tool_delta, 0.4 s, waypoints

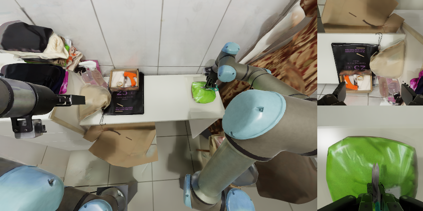R 370 701 529, -1 100 1, -3 -1 100, 11. L -295 386 212, -3 89 46, -100 0 -7, 87. Camera 798, 3 89 46, 100 -3 0

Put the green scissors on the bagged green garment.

R500500522501500499489
